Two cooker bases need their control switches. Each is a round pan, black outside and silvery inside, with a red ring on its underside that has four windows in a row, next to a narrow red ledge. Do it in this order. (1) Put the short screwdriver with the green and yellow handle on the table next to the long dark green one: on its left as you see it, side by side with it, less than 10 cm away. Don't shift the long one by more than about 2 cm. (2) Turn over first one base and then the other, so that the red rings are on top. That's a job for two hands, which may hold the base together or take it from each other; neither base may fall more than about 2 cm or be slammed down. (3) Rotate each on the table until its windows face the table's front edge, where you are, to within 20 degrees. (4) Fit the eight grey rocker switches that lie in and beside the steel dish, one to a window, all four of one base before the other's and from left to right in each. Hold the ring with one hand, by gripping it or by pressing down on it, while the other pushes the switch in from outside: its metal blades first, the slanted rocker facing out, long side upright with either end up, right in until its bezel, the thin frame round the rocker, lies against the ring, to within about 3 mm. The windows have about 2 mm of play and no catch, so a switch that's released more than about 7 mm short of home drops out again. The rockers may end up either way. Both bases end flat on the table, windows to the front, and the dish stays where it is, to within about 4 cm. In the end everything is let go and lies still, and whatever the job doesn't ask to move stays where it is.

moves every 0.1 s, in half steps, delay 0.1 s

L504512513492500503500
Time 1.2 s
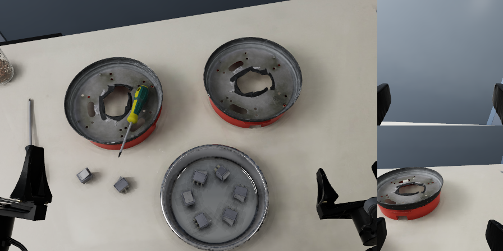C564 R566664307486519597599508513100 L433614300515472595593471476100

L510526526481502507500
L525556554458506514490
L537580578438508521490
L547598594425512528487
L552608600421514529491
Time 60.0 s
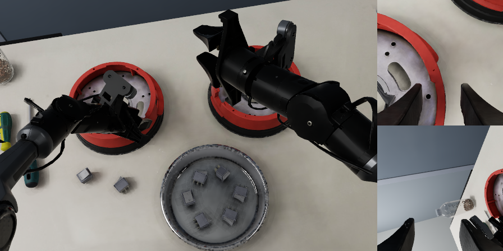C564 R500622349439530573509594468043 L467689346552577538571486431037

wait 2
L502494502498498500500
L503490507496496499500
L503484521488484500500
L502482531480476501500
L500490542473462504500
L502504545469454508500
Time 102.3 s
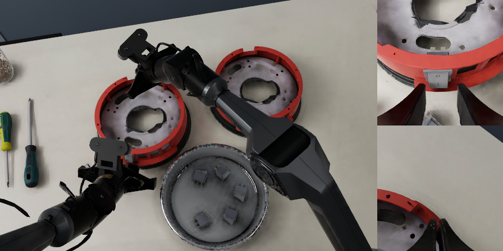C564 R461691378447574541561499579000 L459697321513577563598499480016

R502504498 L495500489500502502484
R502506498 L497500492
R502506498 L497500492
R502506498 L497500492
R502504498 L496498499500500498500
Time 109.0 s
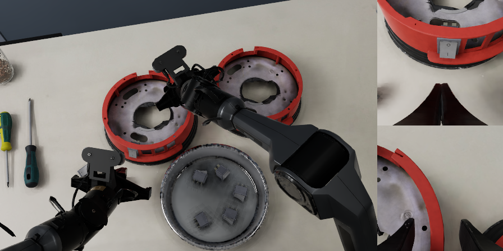C564 R487697372477580556584488552043 L457694316514575564598498481000

R502504498498500500460
R500500500500500500460
R500500500500500500473
R500500498500500500487
R500500498500500500487
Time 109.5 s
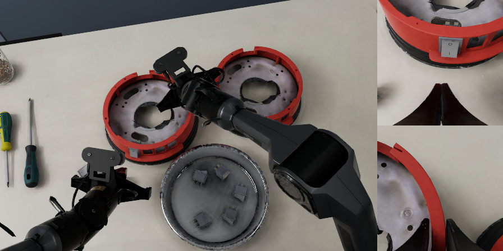C564 R487697372477580556585488552014 L457694316514575564598498481000

R500500500500500500487
R492500501
R482500501
R467498507500504500490
R454498514500508500490
R445498514500512502490
R441496514498512502490
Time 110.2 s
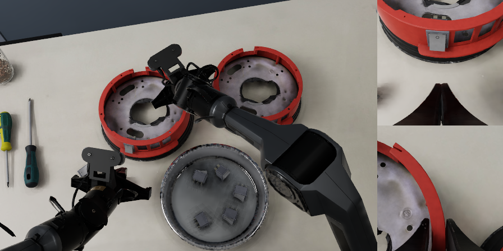C564 R483697375480580557586486549014 L457694316514575564598498481000

R450498507497510504490
R462498501497508504490
R474498496497506506490
R483498493497504506490
R485498492497502506525
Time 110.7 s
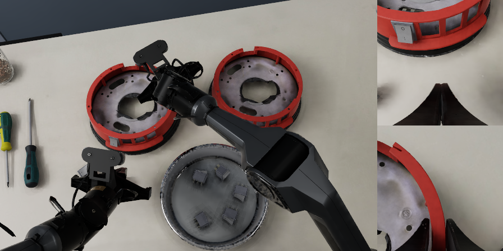C564 R478697377483580558588485546014 L457694316514575564598498481000

R487498492497502506525
R487498492497502506518
R487496494
R491496495
R494496497
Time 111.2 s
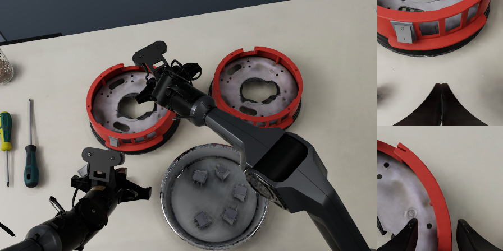C564 R476697376481580557588488545037 L457694316514575564598498481000

hold
R502482498
R505468497
R505454495
R505440495
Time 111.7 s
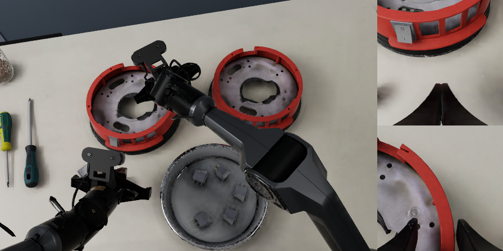C564 R476696376482581556589489544037 L457694316514575564598498481000

R503448496
R500466498
R500482498
R500488498
R500488498
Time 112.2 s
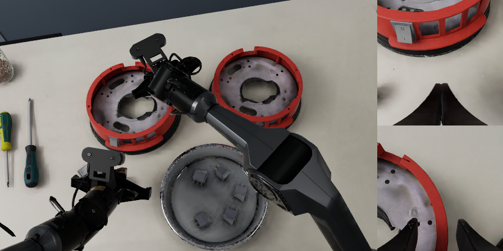C564 R476690375482580557589489544037 L457694316514575564598498481000

R502488500
R500490500
R500494500
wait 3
R505494493498502500500
R509488483496504501500
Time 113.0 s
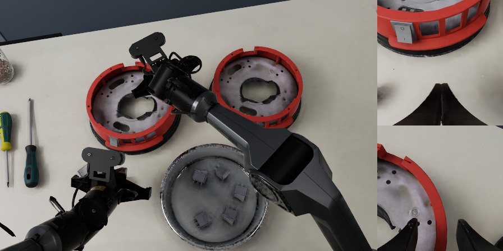C564 R476689375482580557589488545037 L457694316514575564598498481000

R525484451485512506500
R537484423477520509500
R554492395466530511500
R560498375462536513500
R566506366458538514500
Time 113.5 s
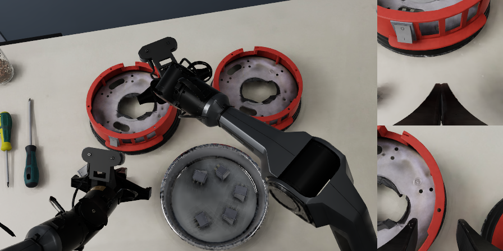C564 R484684359484587546594499534037 L457694316514575564598498481000

R568510362458540512500
R568514362458542510500 L512490500500500488514
R566516362458542508500 L522480501497498477506
R566520362459544506500 L550460493486496456510
R568522362459544504500 L570446488479496438508
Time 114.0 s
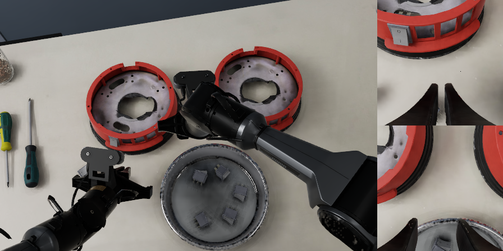C564 R498684331487596524599512505037 L460692316520575563598488482008

R569526360457544502500 L595426483468498427518
R569528358456544498500 L606418481459500421513
R566534366456542494500 L607416475450504428518
R563540372457542490500 L605418471449512436513
R548550402466532487500 L583434474457512451509
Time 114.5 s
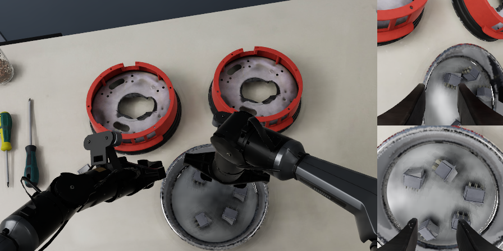C564 R511688304490600500596509473037 L480675313557569545579439494037

R535558428472522486500 L560456478464512467500
R520554460483512490500 L534480487478508483500
R511548481489508492500 L517492496487502490500
R505536491495506495500 L506500499493500495500
R503524496496504497500 L504502501494500497500
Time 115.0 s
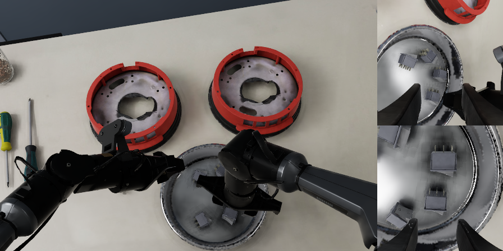C564 R515695296495599490594501465037 L487670310568566533570428499040

R505518497496504497500
R507516495497504495500
R507516495497504495500
R507516495497502495500
R505514497
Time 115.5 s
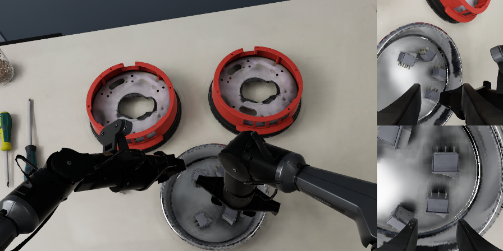C564 R515696295495599490593501464037 L488670310568566532569428501040

R502508498
hold
hold
hold
R500508500
R498516500
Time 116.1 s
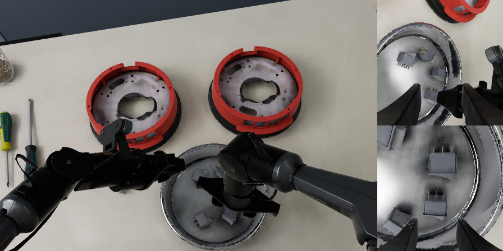C564 R516697295496599489593500464037 L488670310568566531569428501040

R496530499
R494542499
R494548497
R494548497
R494536499
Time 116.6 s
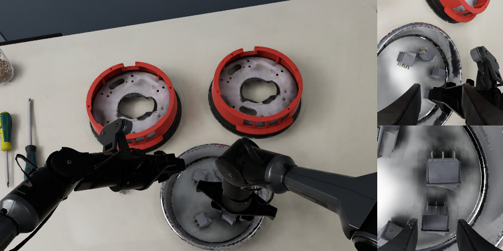C564 R516706295497599489593499462037 L488670310568566531569428501040

R496526499
R496514499
R498506500
hold
hold
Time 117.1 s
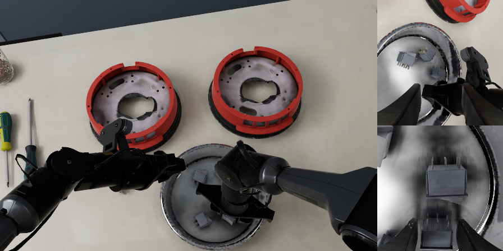C564 R515709295496599489592499462037 L488670310568566531569428501040

hold
hold
R498500498500498500463
R498500498500500500463
R498500500500500500473
